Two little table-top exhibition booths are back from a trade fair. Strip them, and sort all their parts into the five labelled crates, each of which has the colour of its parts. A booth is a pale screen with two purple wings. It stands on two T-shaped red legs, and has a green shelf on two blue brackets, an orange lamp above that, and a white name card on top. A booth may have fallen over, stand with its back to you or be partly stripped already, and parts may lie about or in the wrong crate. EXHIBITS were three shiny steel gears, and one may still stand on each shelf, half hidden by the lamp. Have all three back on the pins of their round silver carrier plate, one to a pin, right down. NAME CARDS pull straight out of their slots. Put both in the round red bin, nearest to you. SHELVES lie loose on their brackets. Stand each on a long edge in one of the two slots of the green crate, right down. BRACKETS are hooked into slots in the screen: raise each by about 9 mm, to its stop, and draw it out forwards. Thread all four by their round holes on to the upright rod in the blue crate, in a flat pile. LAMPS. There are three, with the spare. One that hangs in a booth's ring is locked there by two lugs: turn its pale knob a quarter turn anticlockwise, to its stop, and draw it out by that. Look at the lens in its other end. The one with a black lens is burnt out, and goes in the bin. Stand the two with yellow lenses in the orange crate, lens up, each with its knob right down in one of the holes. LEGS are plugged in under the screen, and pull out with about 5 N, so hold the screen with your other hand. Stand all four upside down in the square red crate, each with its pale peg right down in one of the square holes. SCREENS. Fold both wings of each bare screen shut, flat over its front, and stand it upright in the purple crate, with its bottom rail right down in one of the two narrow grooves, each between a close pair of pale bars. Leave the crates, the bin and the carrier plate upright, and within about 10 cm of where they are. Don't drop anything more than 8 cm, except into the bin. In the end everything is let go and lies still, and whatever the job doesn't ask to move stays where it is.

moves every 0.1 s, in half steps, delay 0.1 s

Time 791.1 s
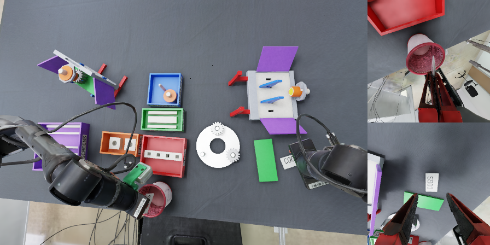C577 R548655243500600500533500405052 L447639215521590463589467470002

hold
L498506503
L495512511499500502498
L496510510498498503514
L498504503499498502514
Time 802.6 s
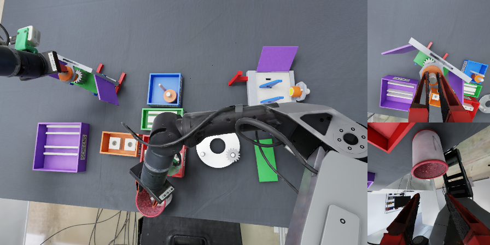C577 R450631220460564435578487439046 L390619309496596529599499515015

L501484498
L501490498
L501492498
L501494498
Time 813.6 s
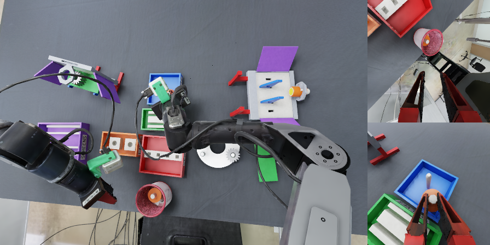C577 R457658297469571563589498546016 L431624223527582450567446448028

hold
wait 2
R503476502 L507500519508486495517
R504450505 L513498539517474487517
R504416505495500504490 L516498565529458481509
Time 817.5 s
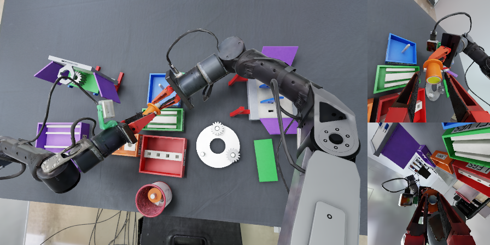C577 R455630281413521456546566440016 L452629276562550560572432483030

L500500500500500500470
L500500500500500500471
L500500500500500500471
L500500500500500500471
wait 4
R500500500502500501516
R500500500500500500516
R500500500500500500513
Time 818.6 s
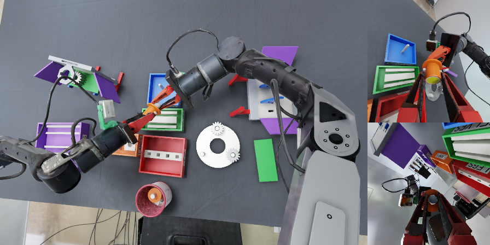C577 R455630281413520456545566440028 L453629276562550560572432483029

hold
hold
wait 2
R521494511
R544488523503502499500
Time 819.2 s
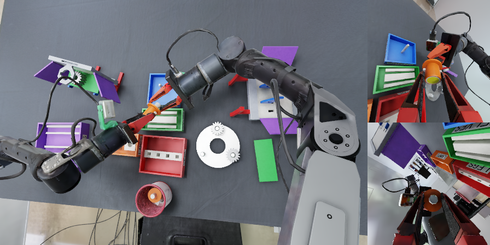C577 R457630281413520455546566440030 L453629276562550560572432483029

R553484532 L467502500494498501490
R556484531 L433502498489496502490
R539492520 L388512497472490506490
R517498511 L367514493459486509490
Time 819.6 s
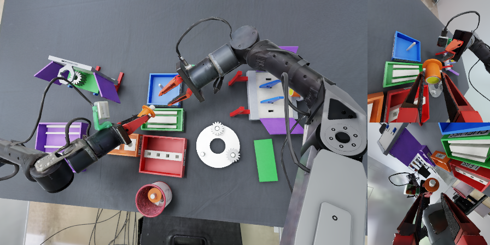C577 R464627286412521456546566441030 L440632273559561553574433496029

R505500503 L378518494446480513490
R503500502 L399520490438476515490
L441518484436480514490
L466516483435480513490
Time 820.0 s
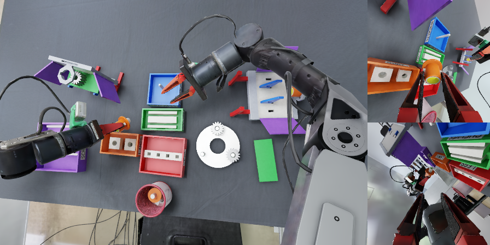C577 R465627286412521457545567441030 L424638268547584528578445531029

L481512488449484510490
L495508492464490508490
L498508492472492506490
L502506494478494505490
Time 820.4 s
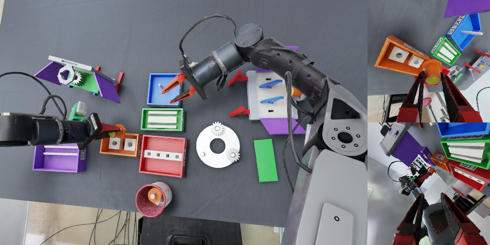C577 R465627286412521457545567441030 L421641265540591504576464554029

L500506493478494505490
L501506491478494505490
L501508491478494505490
L502508489476494504490
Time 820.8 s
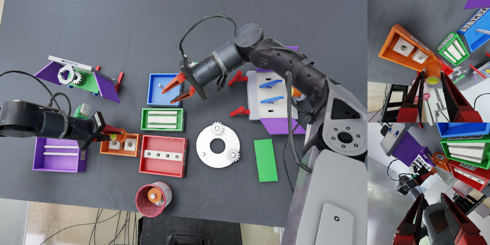C577 R465627286412521457545567441030 L421643263537592491574476562029

L502508489476494504490
L502508489476494504490
L502510489475494506490
L500512488477494507490
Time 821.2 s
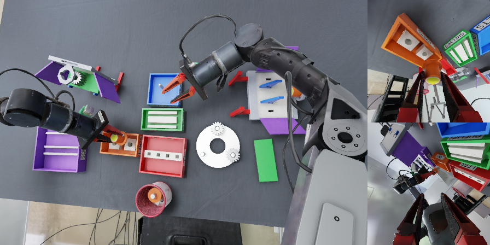C577 R465627286412521457545567441030 L421644261535591476571491570029

L501518487478496505490
L502522485477496502490
L503526492485496502490
L502530497494498501490
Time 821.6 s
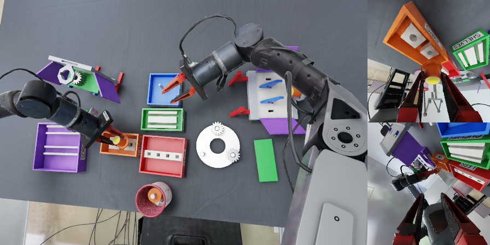C577 R465627286412521457545567441030 L421648260534588467569501572029

L500524496
L500520496
L500516500
L500512500
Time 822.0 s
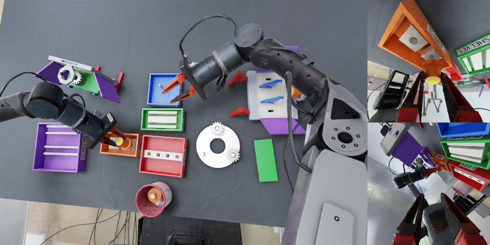C577 R465627286412521457545567441030 L421652259533588465569502572029

L500506500
hold
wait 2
L503506499
L502510497
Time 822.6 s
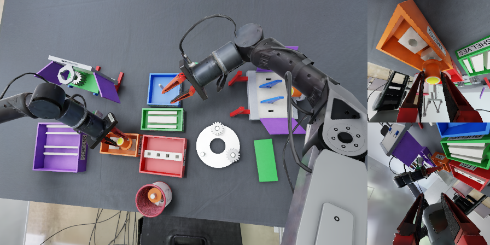C577 R465627286412521457545567441030 L421653259534588466569502572029

L500510496
L499508497
L500506500
L496502502497498501490
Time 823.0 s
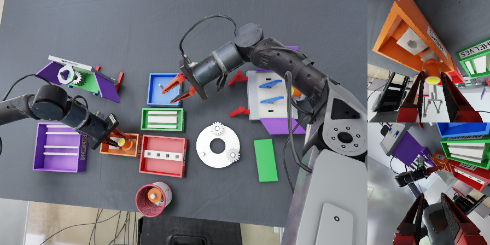C577 R465627286412521457545567441030 L421655258534588465569502572029

L494500506
L491500506
L492498505
L495498504503500502490
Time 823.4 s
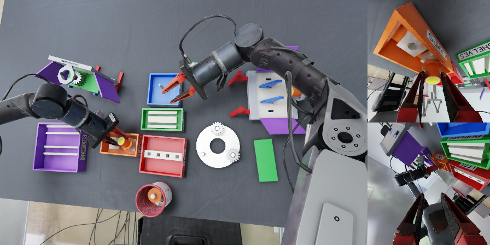C577 R465627286412521457545567441030 L421655259534587465569502572029

L501500503507502504490
L503500499511502509490
L504502498517500514490
L502500497517502514490
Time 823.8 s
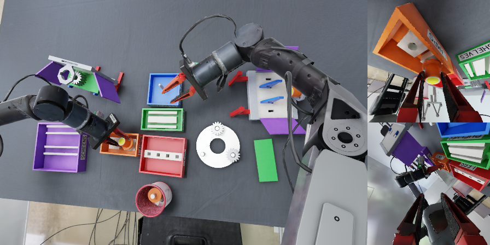C577 R465627286412521457545567441030 L421656259529591470568502573029

L503500495514502511490
L504500493512502510490
L504500493512502510490
L505500492509502508490
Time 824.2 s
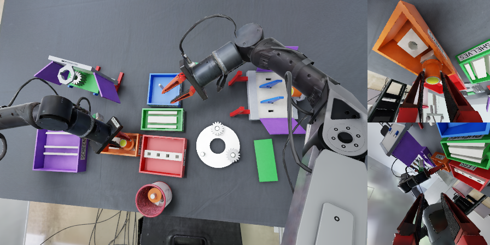C577 R465627286412521457545567441030 L422656258522595479568500573029

L504502493507502504490
L504502493
L502504497
L500508500
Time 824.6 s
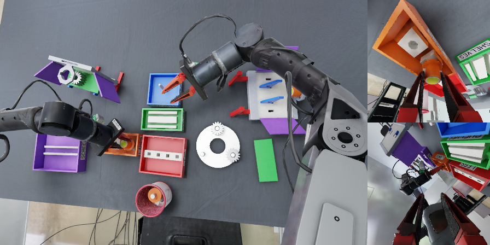C577 R465627286412521457545567441030 L422656258520596482569499572029

L500508500
L502508497
L502510497
L502512497
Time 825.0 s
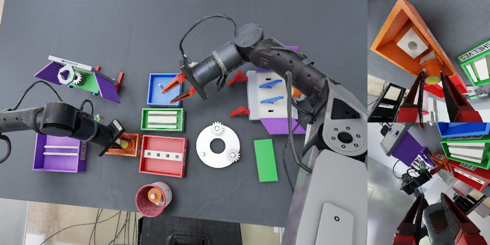C577 R465627286412521457545567441030 L422658257519597482569499572029

L502512497
L502508497
L502506497
L502506497
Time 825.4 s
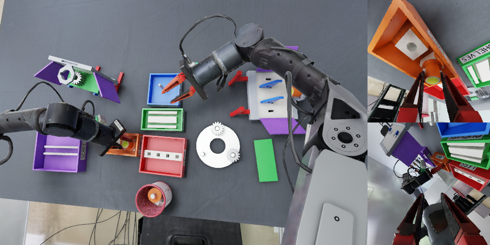C577 R465627286412521457545567441030 L422659257519596482569499572029

L502506497
L502506497
L502506497
L502506497
L502504497
L502506497
L502506497500500500514
L502504497500500500507
L502504497
L499496502
L499496502
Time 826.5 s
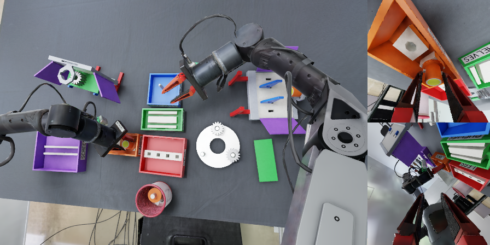C577 R465627286412521457545567441030 L422660257519596482569499572036

L499496502
L499496502
L490472508
L481446512502502501500
L460436529522520502500
L440442538542540505500
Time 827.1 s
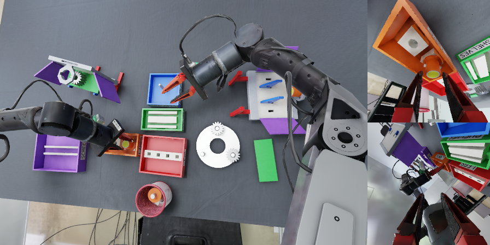C577 R465627286412521457545567441030 L420652258519597485574496567036

L429454538551550506524
L425460535553556506524
L423464536553556506513
L421466535553554506500
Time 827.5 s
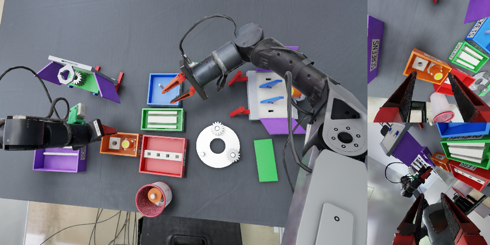C577 R465627286412521457545567441030 L408644266516597516595480525059

L420466544554554504500
L419468548554554504500
L415472562553552506500
L414474576551550506500
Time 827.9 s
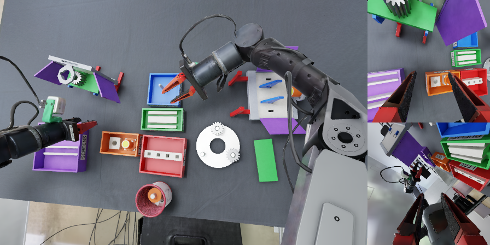C577 R465627286412521457545567441030 L397636277529585545594483471059

L419474598547544504500
L421476616543538504500
L446484603529524502500
L470490588516512501500
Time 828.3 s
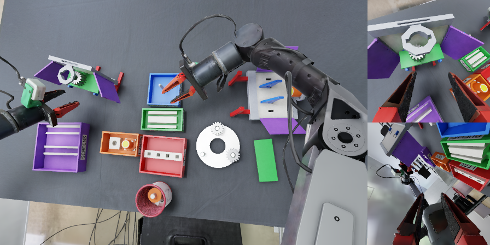C577 R465627286412521457545567441030 L384632298543570557580500440059

L490492548507506500500
L502492520
L503496502
L502496501
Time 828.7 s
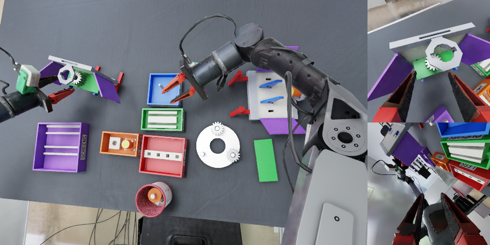C577 R465627286412521457545567441030 L383632303544569558579501439059

L502496501
L502496501
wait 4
L511512509
L521524518500496500500
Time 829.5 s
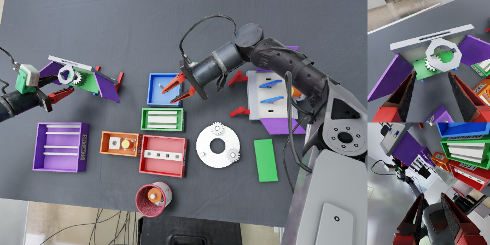C577 R465627286412521457545567441030 L385632304544568559580500439059

L530534524
L532540525
L520536520
L516528515
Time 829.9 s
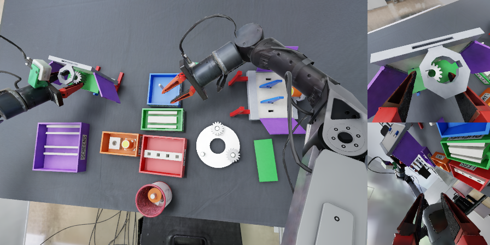C577 R465627286412521457545567441030 L389636309544568559580501440059

L506518506
L502512501
L498508499500500500460
L498508499500500500460
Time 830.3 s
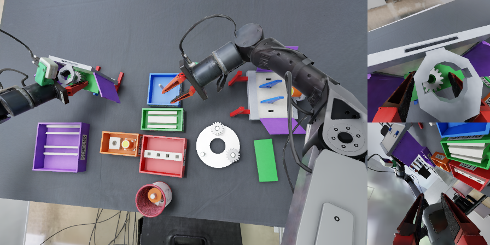C577 R465627286412521457545567441030 L390638310544568559580501440045

L499506497500500500460
L499506497500500500460
L498506496499500502460
L498506496499500502460
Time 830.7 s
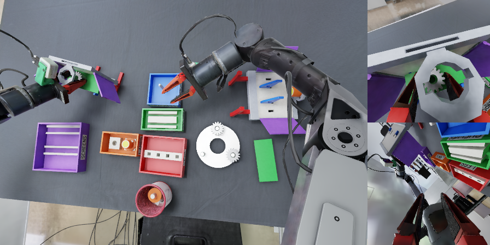C577 R465627286412521457545567441030 L390638310544567559580501440042

L499506497
L499504497
L499504497
L499504497
L499504497
L498504499
L498504499
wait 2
R520510484508496491540 L493490481
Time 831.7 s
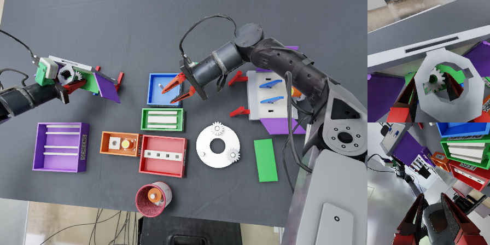C577 R465627286412521457545567441030 L390638310544567559580501440042

R539520468517494480540 L484480466
R573528449530492467526 L473482442
R596534438539492461507 L467482432
R614534433543492459500 L502488430502508501490
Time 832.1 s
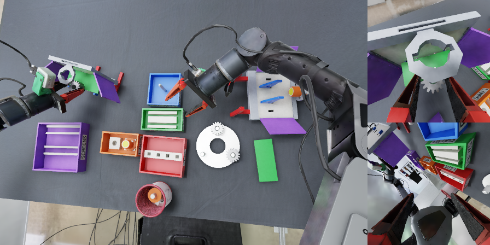C577 R474634276423547457563565458069 L387638299544569557580500440042

R618534433544492457500 L539494435501520503490
R614536428542492456500 L587496437501532503490
R612538424541490458500 L616502434497538501490
R609538422541488458500 L636504432496542500490
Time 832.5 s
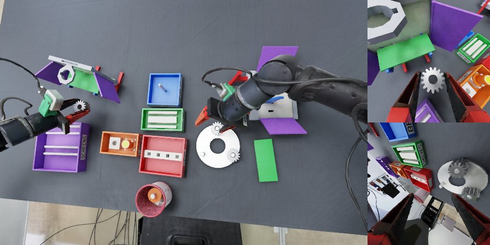C577 R496643263446580472584551482069 L399642284550573547568500427042

R609536422541490458500 L637504433496542500490
R606536418540490456500 L638504436497542501490
R609538415540490456500 L640504437497542501490
R600538417536490459500 L642502441497538501490
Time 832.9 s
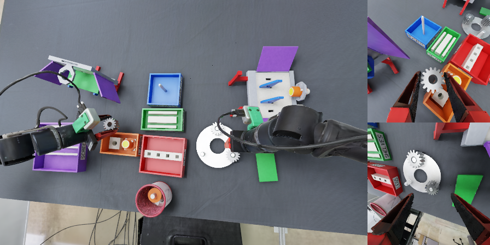C577 R516650251476597499597524503069 L423647270557577528546498411042

R593538417531490463500 L643500446497536498490
R570532431523492472500 L645500450498534499490
R551526438513496480500 L647500451498530499490
R526516460505498489500 L652496455498528499490
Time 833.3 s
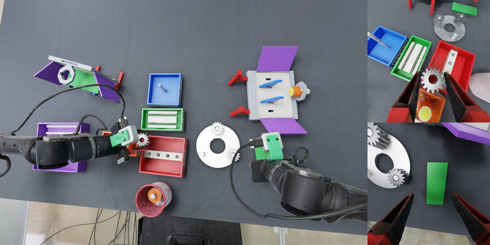C577 R531655241497598519599501511069 L448650258560579513527495404042

R509508475 L656494457498528499490
R498502492 L648490464499524497490
R498500496 L640490470500518496490
R498500496 L611492483502512497490
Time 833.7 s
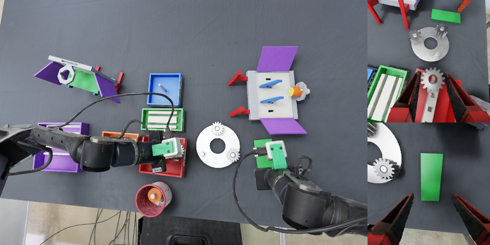C577 R532656238499598518599499511069 L474652251560580502514492401042

R498500496 L586494491504508498490
R498500496 L550506499504504498490
L528514501
L512512508
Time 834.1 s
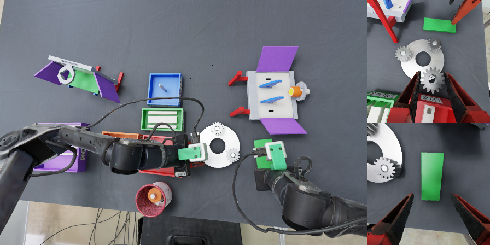C577 R532656237499598518599499511069 L485655249560580501511492401042

L509508508
L509500508
L510496511
L508492510
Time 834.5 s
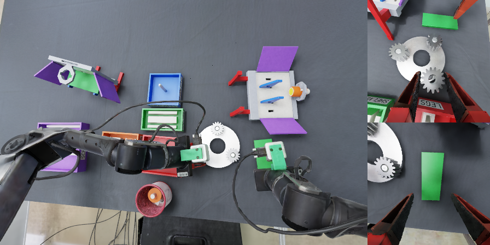C577 R532656237499598518599499511069 L485658248560580500511492401042

L508488510
L505488510
L506488509
L506488509
L505490508
L503494507
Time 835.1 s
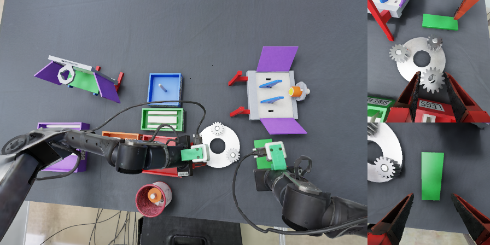C577 R532656237499598518599499511069 L485658249561579500511492401042

L503494507
L502496504
L502496501
L502498501
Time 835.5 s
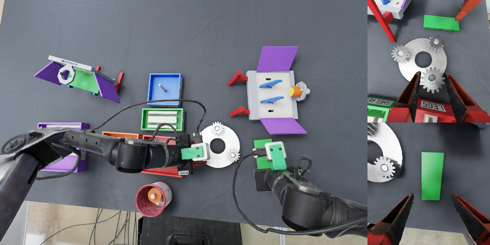C577 R532656237499598518599499511069 L486658250561579501511493401042

hold
L503502499
L503508499
L501508498
L499508497
L500508496
L495508497
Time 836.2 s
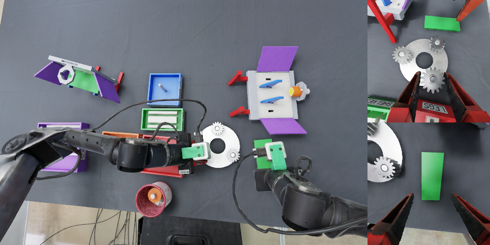C577 R532656237499598518599499511069 L486659250561579501511493401042

L492508495
L489508495
L489508495
L488508497
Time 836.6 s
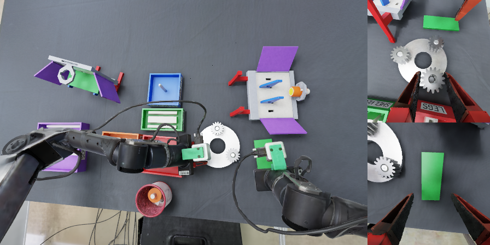C577 R532656237499598518599499511069 L486659250561579501510493401042

L492508497501500498490
L495510497503500495490
L495512497504500490490
L494514494505500489490
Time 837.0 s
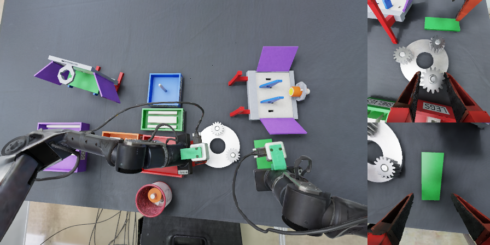C577 R532656237499598518599499511069 L486659250565576503509497400042

L490518496505498489490
L489522495504498490490
L486528496
L486532496
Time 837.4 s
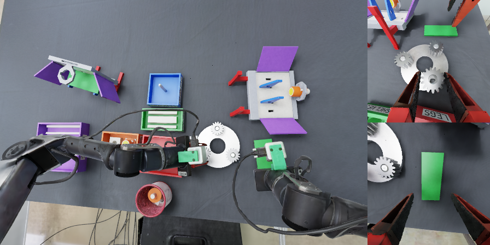C577 R532656237499598518599499511069 L487658250572569506508501400042

L486532496495496504490
L485536498495496504490
L483540496496496507490
L481544497495496508490
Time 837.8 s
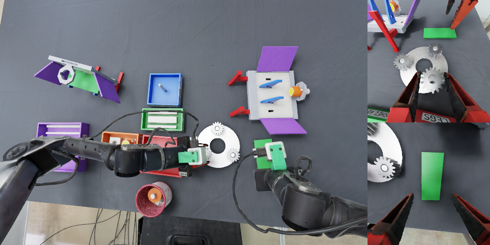C577 R532656237499598518599499511069 L488658250574567506507501400042

L479546496495496508490
L476548497494494510490
L473546497494494510490
L473544497494494513490
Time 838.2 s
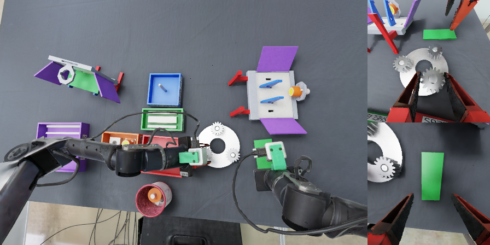C577 R532656237499598518599499511069 L489658250575566506506502400042

L472546499494494513490
L472546499494494513490
L473546497492494512490
L472544499492492512490
L471544498494492513490
L471544498494494513490
L472546496494494513490
L471544498494494513490
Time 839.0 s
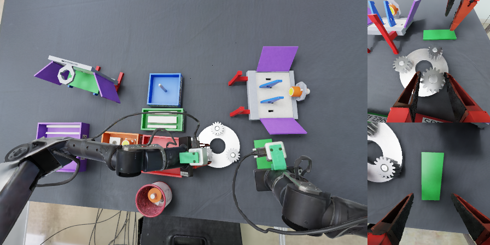C577 R532656237499598518599499511069 L489659250575566506506502400042

L471546498492494512490
L474530496493494515490
L479516492494494517490
L479508492498496522490
L484500492499496523490
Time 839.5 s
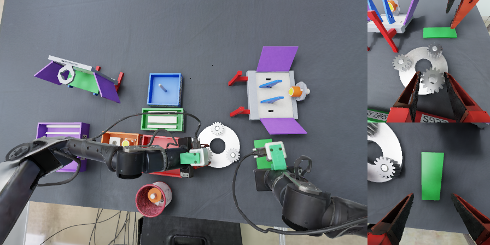C577 R532656237499598518599499511069 L488659249570571507507503400042

L490490494502496520490
L493488496503498518490
L499488494501500510490
L500494496
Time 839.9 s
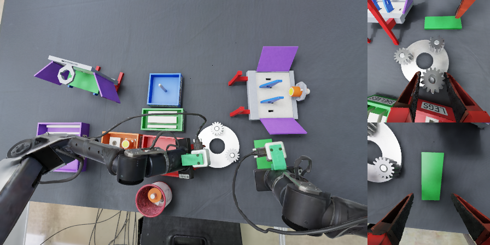C577 R532656237499598518599499511069 L486658249561579510510505401042

hold
L497502498
L497502498
L497502498
